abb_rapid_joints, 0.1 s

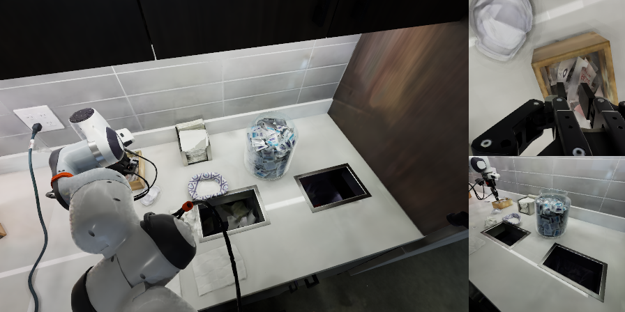R joints 36 51 -19 -61 12 115 36, 722 325 94, 8 -1 -100, 28 96 1, 20. Camera 143 -2 855, 60 -13 -79, -20 -98 0
MoveAbsJ [35.9,50.9,-18.6,-60.5,12.2,114.9,35.6], vmax, fine, tool0;
g_MoveTo 20.3;

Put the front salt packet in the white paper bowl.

MoveAbsJ [38.1,53.0,-20.9,-57.9,9.5,111.3,42.0], vmax, fine, tool0;
g_MoveTo 20.8;
